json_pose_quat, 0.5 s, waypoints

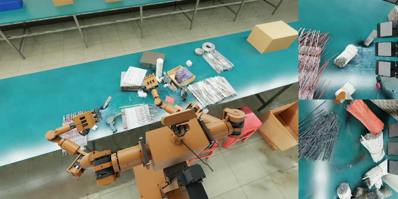R 719 -84 35, -11 -16 -98, -58 81 -7, 91, tips -130 -40 142, -196 -142 126, -172 -172 123, -146 -198 111. L 447 526 121, 42 34 -84, 82 -53 20, 69, tips -133 55 132, -163 133 129, -138 161 127, -111 185 115. Camera -209 223 1281, 53 -17 -83, -30 -95 1
{"right": {"position": [0.719, -0.084, 0.035], "rotation": [0.079, 0.301, -0.948, 0.061], "gripper": 0.091, "thumb": [-0.130, -0.040, 0.142], "index": [-0.196, -0.142, 0.126], "middle": [-0.172, -0.172, 0.123], "ring": [-0.146, -0.198, 0.111]}, "left": {"position": [0.447, 0.526, 0.121], "rotation": [0.042, -0.828, -0.484, -0.280], "gripper": 0.069, "thumb": [-0.133, 0.055, 0.132], "index": [-0.163, 0.133, 0.129], "middle": [-0.138, 0.161, 0.127], "ring": [-0.111, 0.185, 0.115]}}

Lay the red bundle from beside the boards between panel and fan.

{"right": {"position": [0.720, -0.086, 0.034], "rotation": [0.081, 0.306, -0.947, 0.063], "gripper": 0.090, "index": [-0.196, -0.142, 0.125], "middle": [-0.173, -0.173, 0.122], "ring": [-0.147, -0.198, 0.111]}, "left": {"position": [0.447, 0.524, 0.118], "rotation": [0.041, -0.829, -0.484, -0.279], "index": [-0.163, 0.134, 0.130], "ring": [-0.112, 0.185, 0.115]}}
